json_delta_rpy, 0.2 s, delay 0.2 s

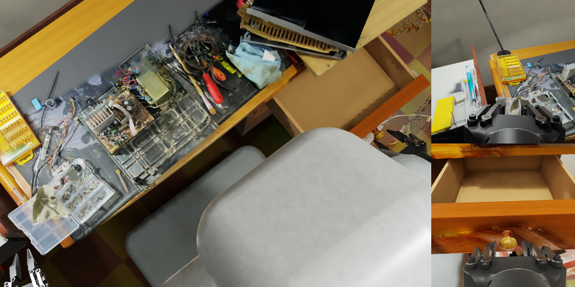R 33 -493 -86, 74 0 -67, 0 -100 0, 46. L 297 343 218, 79 -19 -58, -25 -97 -2, 25. Camera 97 18 1266, 14 -11 -98, -61 -80 0

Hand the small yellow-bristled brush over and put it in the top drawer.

{"right": {"position": {"x": -2.1, "y": -0.2, "z": 3.4}}, "left": {"grip": 0.27}}
